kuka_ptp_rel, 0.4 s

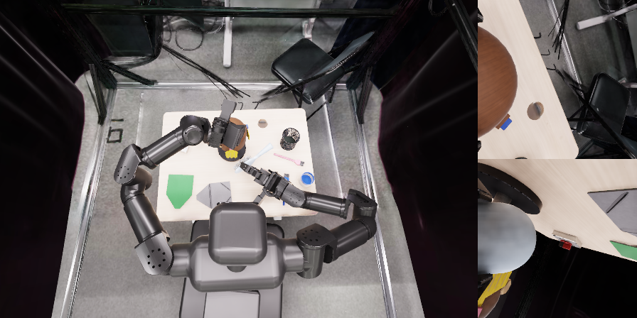R joints -42 -63 91 -123 60 20 -5, 402 -52 101, 61 77 -20, -18 38 91, 70. L joints -82 31 -76 -94 125 47 57, 552 2 245, 59 -29 -75, -44 -90 0, 105. Camera 25 1 1270, 33 -2 -94, -4 -100 1

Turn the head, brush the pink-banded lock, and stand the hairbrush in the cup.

R: GRIP(49.9)
L: PTP_REL {A1 -0.71, A2 -0.67, A3 0.40, A4 0.40, A5 2.49, A6 -0.70, A7 3.30}
L: GRIP(99.7)
